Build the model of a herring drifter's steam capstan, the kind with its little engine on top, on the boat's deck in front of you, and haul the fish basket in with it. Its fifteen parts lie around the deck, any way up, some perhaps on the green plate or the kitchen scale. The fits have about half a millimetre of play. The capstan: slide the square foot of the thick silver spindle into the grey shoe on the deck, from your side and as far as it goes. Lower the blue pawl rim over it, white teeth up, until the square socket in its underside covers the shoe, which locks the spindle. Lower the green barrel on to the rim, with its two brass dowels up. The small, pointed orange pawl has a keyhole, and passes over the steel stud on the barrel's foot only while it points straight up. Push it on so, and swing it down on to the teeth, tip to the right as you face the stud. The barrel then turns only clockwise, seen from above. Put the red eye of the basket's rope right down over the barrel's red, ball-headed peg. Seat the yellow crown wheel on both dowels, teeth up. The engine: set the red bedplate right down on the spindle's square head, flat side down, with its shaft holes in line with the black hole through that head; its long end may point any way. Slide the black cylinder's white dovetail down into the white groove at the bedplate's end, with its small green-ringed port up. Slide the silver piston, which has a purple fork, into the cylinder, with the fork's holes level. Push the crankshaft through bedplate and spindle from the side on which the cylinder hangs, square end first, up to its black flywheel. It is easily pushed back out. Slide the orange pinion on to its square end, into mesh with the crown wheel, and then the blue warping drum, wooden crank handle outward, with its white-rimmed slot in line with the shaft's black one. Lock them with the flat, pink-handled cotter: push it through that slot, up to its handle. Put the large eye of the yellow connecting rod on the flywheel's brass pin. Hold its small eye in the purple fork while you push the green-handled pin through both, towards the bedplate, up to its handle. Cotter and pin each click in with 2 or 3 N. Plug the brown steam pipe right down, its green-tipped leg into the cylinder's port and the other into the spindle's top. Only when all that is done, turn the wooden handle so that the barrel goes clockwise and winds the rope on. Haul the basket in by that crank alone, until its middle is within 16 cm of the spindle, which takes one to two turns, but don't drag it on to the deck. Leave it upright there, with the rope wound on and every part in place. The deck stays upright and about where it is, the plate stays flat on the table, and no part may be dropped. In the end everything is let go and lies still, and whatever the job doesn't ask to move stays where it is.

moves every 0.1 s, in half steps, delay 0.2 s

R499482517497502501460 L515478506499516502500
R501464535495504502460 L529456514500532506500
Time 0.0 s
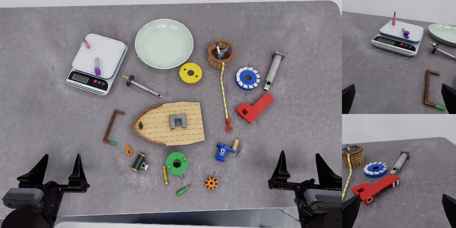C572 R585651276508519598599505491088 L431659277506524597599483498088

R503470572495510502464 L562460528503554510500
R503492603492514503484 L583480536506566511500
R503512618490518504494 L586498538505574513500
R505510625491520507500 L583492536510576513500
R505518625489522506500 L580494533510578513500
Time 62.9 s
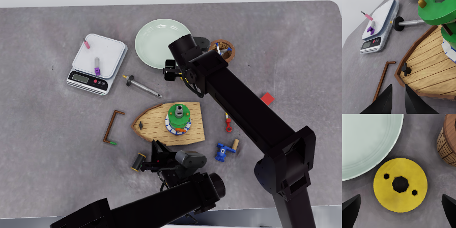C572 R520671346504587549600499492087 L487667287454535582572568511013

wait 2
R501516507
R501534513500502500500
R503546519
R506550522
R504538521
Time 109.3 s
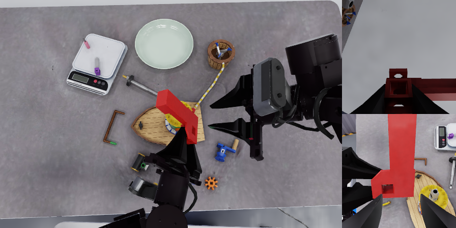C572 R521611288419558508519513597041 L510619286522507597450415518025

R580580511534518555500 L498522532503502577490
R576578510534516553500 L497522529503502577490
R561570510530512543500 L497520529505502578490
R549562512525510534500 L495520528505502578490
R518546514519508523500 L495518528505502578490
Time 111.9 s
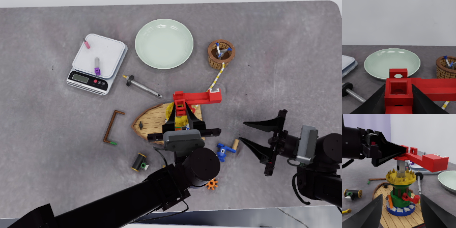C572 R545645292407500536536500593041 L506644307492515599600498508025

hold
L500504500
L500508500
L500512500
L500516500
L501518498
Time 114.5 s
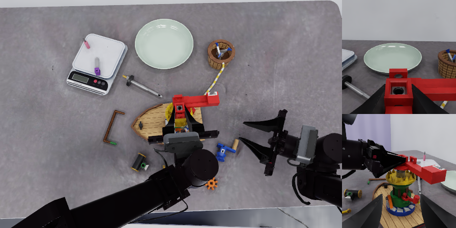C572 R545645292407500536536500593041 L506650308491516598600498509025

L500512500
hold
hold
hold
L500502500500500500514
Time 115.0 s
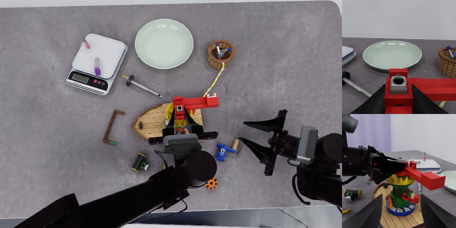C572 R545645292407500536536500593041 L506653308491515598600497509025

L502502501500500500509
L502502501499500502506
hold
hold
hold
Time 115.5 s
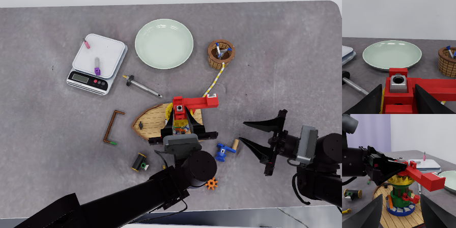C572 R545645292407500536536500593041 L506653308491515598600497509033

hold
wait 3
R500500500500500500526 L501498477
R498500499500500500526 L504494454
R500500500500500500514 L486478440500494500500
L463460442502486496500
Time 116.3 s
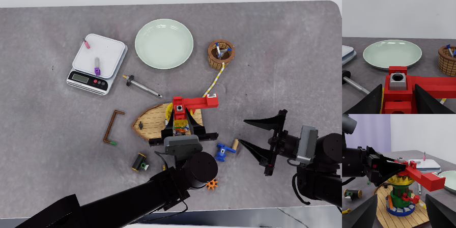C572 R545645292407500536536500593052 L506653307491516598600498509033

L417456481502474496500
L385464516501468498500
R480484492498502495500 L365472540501462498500
R459466485496502490500 L366474542501460498500
R420496474489504478500 L369480546503458499500
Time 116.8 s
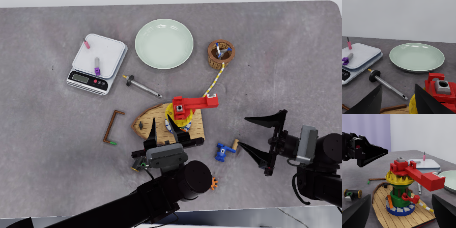C572 R545644291407500536536500593066 L491646301476516596597498524033

R396534468482506469500 L369484546503456499500
R385560464477508460500 L371488546503456499500
R384564466479512457500 L371488546503456499500
R384562467480512453500 L377494547503460499500
R386560468480512453500 L382504545503464499500
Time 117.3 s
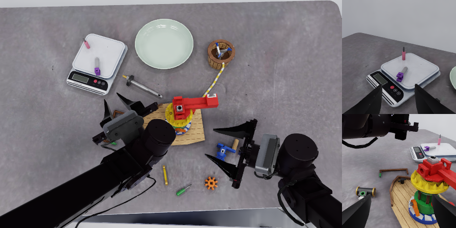C572 R524645284409519536537502593066 L462643311448516584585499553033

R391562470481512456500 L402516540503472499500
R396562470483512458500 L419522538503480499500
R409556480487512469500 L446528532503488499500
R422552485488510476500 L463530528503490499500
R442548498492508484500 L483518515
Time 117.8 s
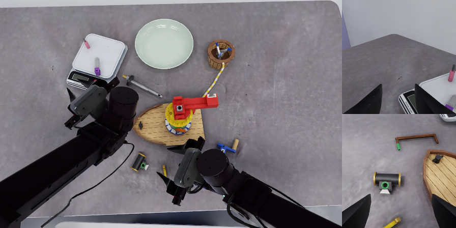C572 R495661275425556535542501591066 L434646321427516566567498574033

R456542508496504490500 L495504507
R477522510 L501492503
R490504504 L502494501
R493492501 L502496501
R493492501 L500494500
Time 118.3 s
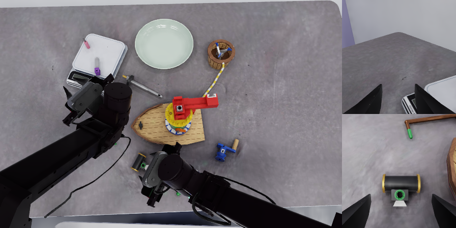C572 R482673274435569533546501589066 L429651325424516563564498577033

R494492504 L500496500
R495494502
R495496502
R497496501
R497496501
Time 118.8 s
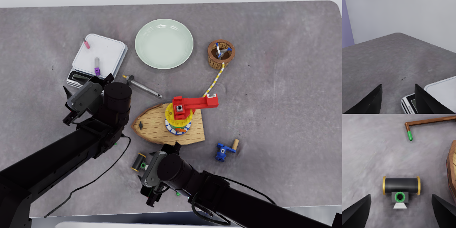C572 R482672274435568533546500589066 L429651325424516563563498577033

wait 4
R491514505
R483528510
R478542512
R473544513
R476534512
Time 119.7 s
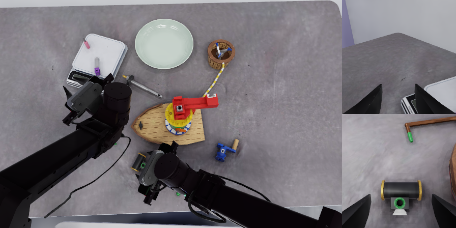C572 R479675275435568534546500589066 L429651325424516563564497577033

R481526509
R491514507
R499506502
R500502500
hold
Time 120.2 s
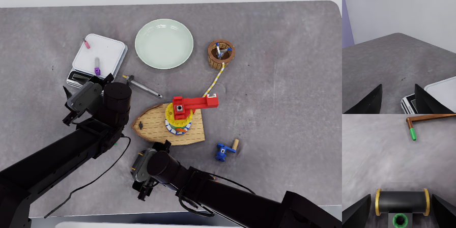C572 R475682277434568534546501589066 L429651325424516563564497577033

R502502501500502500460
R502504501500502500460
R503504499501500498460
R501504498501500498460
R503504499499500497460
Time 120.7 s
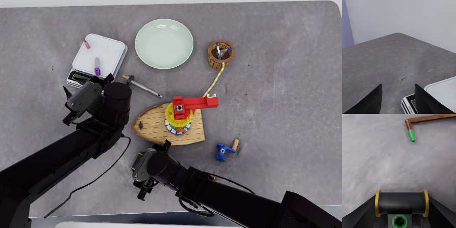C572 R475682278434567534547500588050 L429651325424516563564497577033

R503504499498500499460
R503504499
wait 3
R503480499 L509478499503518499500
R505456498499504497490 L518456499504536500500
R527426498496512498490 L544454503507556499500
R541402500497520501490 L565468501507566499500
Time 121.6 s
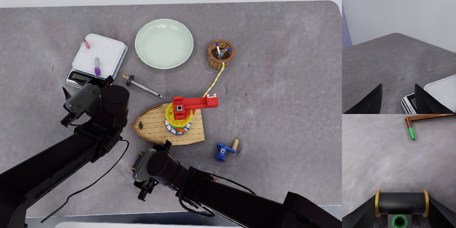C572 R476681277436569534547501588050 L430649324428516567568497573033

R569400515493532497490 L574484498506574500500
R594408530490542494490 L572488497507578499500
R605414550487550490490 L571490497509578499500
R607416561487552490490 L569490496509578499500
R604426569486554492490 L570492494509580499500
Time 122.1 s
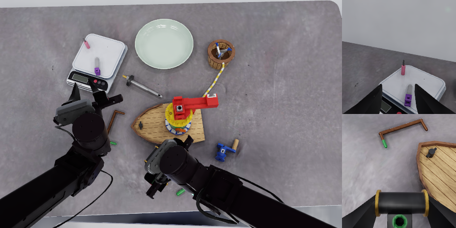C572 R488662279444572541562503579050 L443644323467513593594493534033

R603432575484554491490 L568492491511580500500
R601440585486554492490 L568494487511580500500
R599446590487554490490 L569494485510580497500
R590464597487550490490 L568498482509582499500
R580474600488544493490 L569498481509582499500
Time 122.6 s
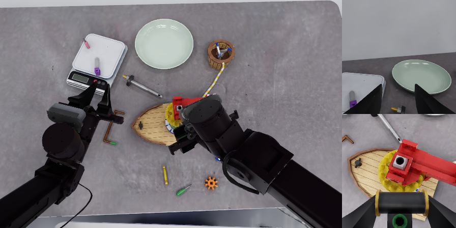C572 R514644297469580552589506545050 L458643321526508596596491474033

R557500593492536494490 L570498477510582497500
R537518584493528495490 L568500476510580497500
R512536555495518496490 L567504473509578499500
R503542534499514497490 L563506474509574499500
R496520516503508499490 L557512476507566499500
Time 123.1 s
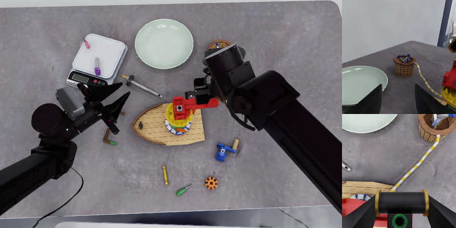C572 R531644321492587549599502511050 L475643316581501558558492419033

R497500512504504500490 L554518479506558500500
R497490507 L548524483504548500500
R500488506 L540530486502540501500
R500490506 L519522491500524500500
R500490506 L507510492500510500500
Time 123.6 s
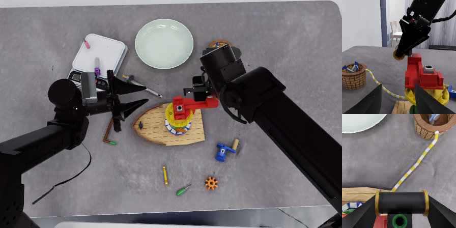C572 R531649323495588548600501507050 L488646313598498519519497402033

R498490506 L500504496
R498494504 L499504497
R499496502 L499504497
L499504497
L499504497
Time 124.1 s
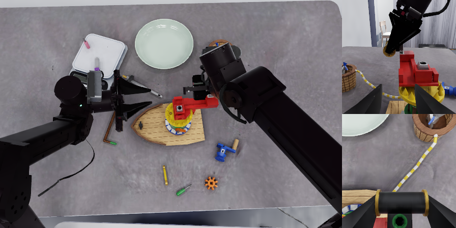C572 R531648324496587549600501507050 L490648312599498510510498401033

hold
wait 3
R500500500
R499502502497500503490
R499504502
R500510500
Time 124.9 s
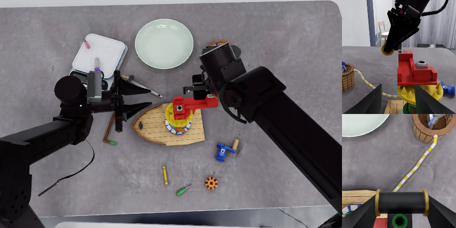C572 R531648324496587549600501507050 L490648311600498509509497400033

R499516497
R499518497
R499518497
R499516497
R499516497
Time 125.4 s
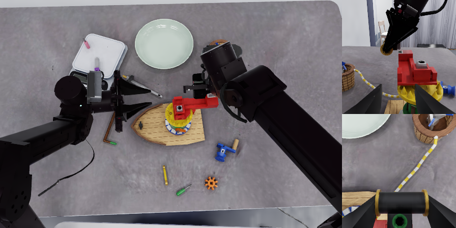C572 R531648325495587549600502506050 L490648311600498509509497400033

R499516497
R499514497
R499510497
R499508497
R499508497
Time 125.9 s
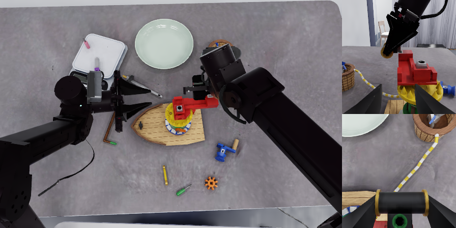C572 R531650325495587549600502506050 L490649311600498509509497400033

R499508497
R499508497
R500506500
hold
hold
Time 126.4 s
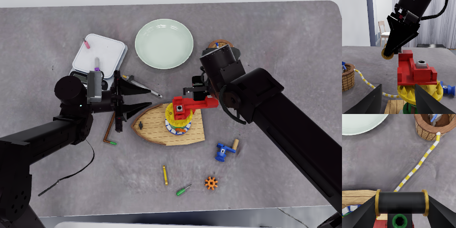C572 R531650324495587548600502507050 L490649311600498509509497400033

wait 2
R500506500
R500514500
R501520498
R501520498
R500510500
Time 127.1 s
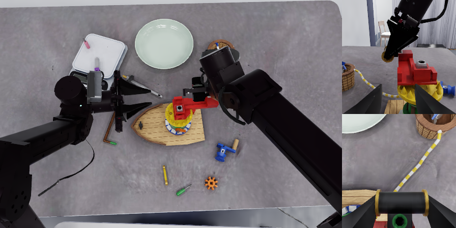C572 R531653324495588548600503507050 L490649311600498509509497400033

hold
hold
hold
R500500500498498499514
R500500500498498499509
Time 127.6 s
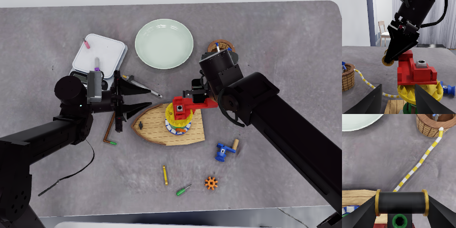C572 R531654324495587548600503507050 L490649311600498509509497400033

R501502498498498499506
hold
hold
hold
hold
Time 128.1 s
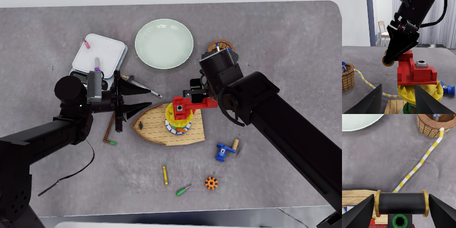C572 R531654324494588548600503507058 L490649311600498509509497400033

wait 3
R500480489 L485482509497484503495
R503460477 L469464518494468504495
R503434467 L443478533491448507500
R504420463 L427508541488436508500
R505438467 L422532543485426509500
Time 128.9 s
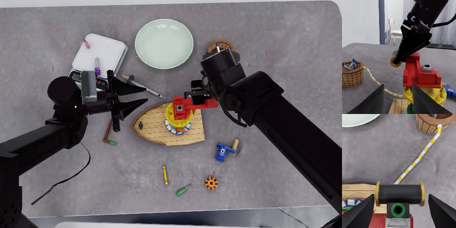C572 R531650321494588547600502508058 L486645313598501522522494403029

R507460473 L424530542489424511500
R504482484 L426524543489424511500
R503490493 L426522543489424511500
R502494501 L429524540487422510500
R502494501 L428526538488422508500
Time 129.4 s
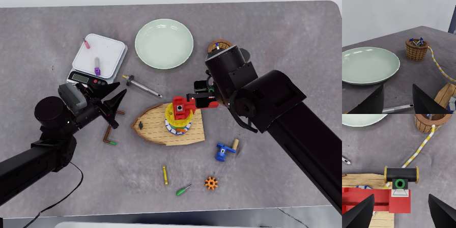C572 R532640316494588547600503509058 L468653323569514571572489432029

R502494501 L426528539488424508500
R502494501 L424530538488426508500
R500494500 L430532538491434507500
L438530540493442506500
L455526542496454505500
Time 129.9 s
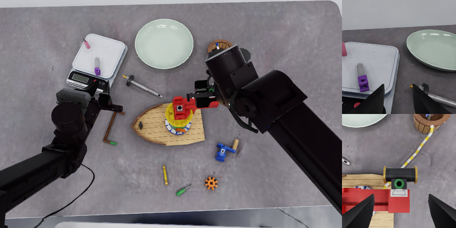C572 R532640316494588547600502508058 L451662332517529594598492484029

L472524542497464503500
L487512527499480502500
L494500510500490500500
L498492504
L501490503
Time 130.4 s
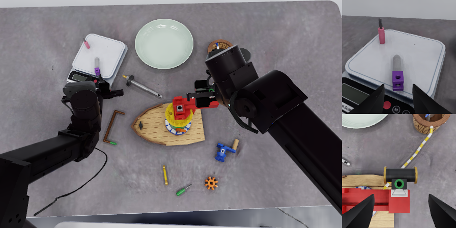C572 R532639316494588547600502508058 L442670340489534593599497513029

L501490503
L501490503
L501492503
L501492503
L501494503
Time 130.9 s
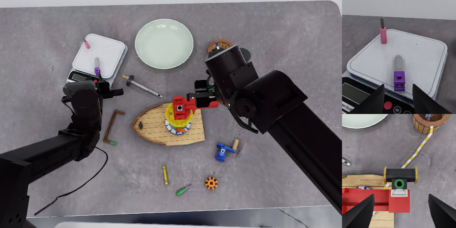C572 R532639316494588547600502508058 L442670340488534593599497514029

L500496500
hold
hold
hold
hold
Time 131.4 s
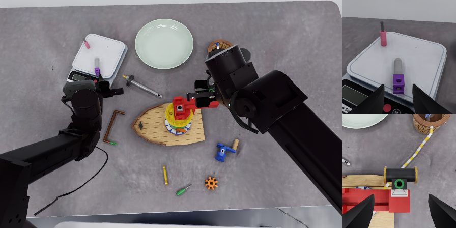C572 R532639316494588547600502508058 L442669340487533594599496514029

L498510514503500499500
L495518528
L493528538
L493532543
L496528535
L496524526
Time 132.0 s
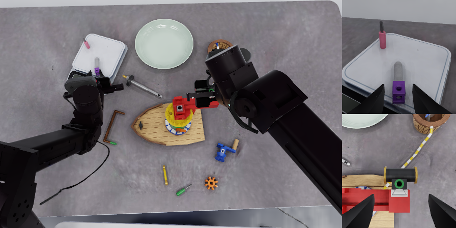C572 R532639316494588547600502508058 L442671345487532594599495515029

L498514514
L498508506
L499506502
L499506502
L499506502
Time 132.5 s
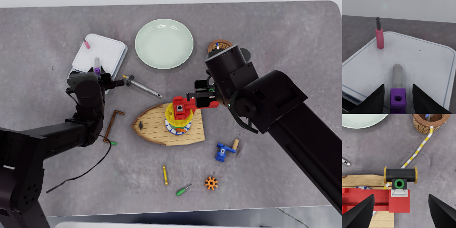C572 R532639316494588547600502508058 L441675350487531594599495515029

L499506502
L497506501
hold
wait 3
L500500500500500500471
L500500500500500500471
